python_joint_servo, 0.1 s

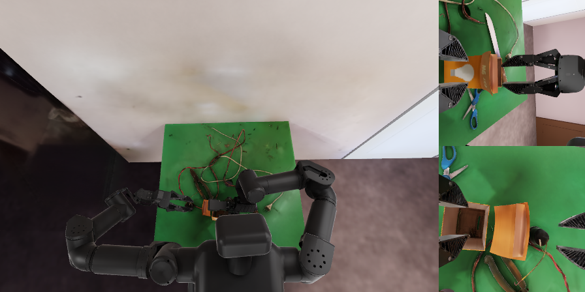R joints -78 -27 88 -129 -109 69 -37, 218 56 164, 1 36 -93, 100 -1 1, 38. L joints 67 94 21 -106 43 -36 -51, 236 207 182, -11 -91 -41, -99 12 0, 30. Camera 49 49 1361, 39 2 -92, 1 -100 -1
right.servo_j([-1.358, -0.478, 1.528, -2.257, -1.900, 1.211, -0.641])
right.gripper.move(0.038)
left.servo_j([1.162, 1.637, 0.365, -1.849, 0.752, -0.624, -0.885])
left.gripper.move(0.030)

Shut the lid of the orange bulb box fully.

right.servo_j([-1.167, -0.865, 1.468, -2.545, -1.392, 1.043, -0.272])
right.gripper.move(0.068)
